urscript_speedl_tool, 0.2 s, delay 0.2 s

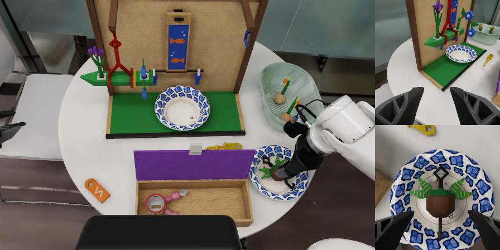R 323 758 360, -17 97 16, 78 3 62, 63. L -336 576 366, 58 47 67, 76 0 -65, 30. Camera 847, 5 84 54, 100 -6 0

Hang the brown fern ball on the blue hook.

speedl(in_tool([-0.001, 0.001, 0.007, 0.00, 0.00, 0.00]), a=5) # right
rq_move(23) # right
speedl(in_tool([0.000, 0.000, 0.000, 0.00, 0.00, 0.00]), a=5) # left
rq_move(144) # left
